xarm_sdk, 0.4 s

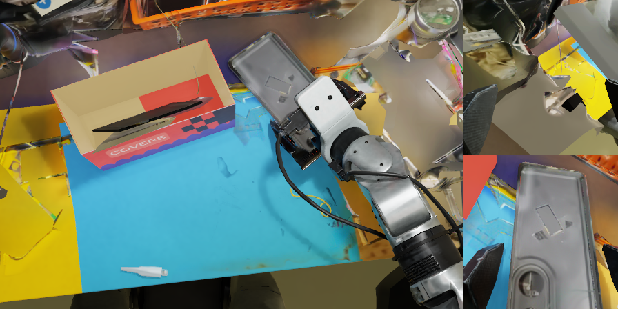R 346 -159 26, 63 41 -66, 63 -76 13, 81. L 160 354 254, 70 -40 -59, -47 -88 4, 82. Camera 134 6 846, 17 -9 -98, 0 -100 9
right.set_servo_cartesian([345.7, -159.2, 26.1, 168.8, -47.6, 47.9])
right.set_gripper_position(842)
left.set_servo_cartesian([160.1, 354.3, 253.9, 175.8, -53.7, -24.3])
left.set_gripper_position(850)

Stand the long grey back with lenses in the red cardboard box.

right.set_servo_cartesian([352.1, -155.2, 19.2, 167.8, -47.5, 48.7])
right.set_gripper_position(847)
left.set_servo_cartesian([160.1, 354.3, 253.9, 175.8, -53.7, -24.4])
